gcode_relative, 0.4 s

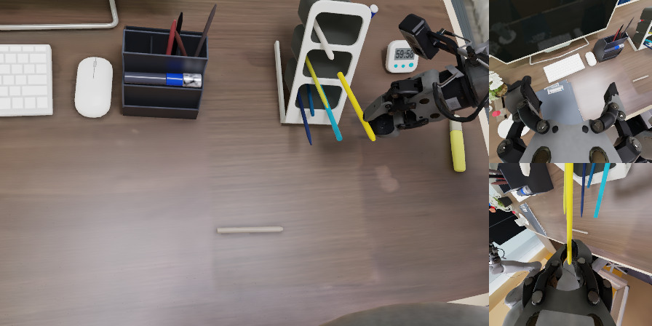R 389 -173 201, 1 63 -78, -30 -74 -60, 7. L 357 450 368, 77 -29 -57, -37 -93 -3, 121. Camera 155 185 802, 27 -24 -93, -12 -97 22

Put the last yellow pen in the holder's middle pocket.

T1 G91 G1 X38.7 Y-6.2 Z-25.9 A0.6 B1.8 C-3.1 S0.0
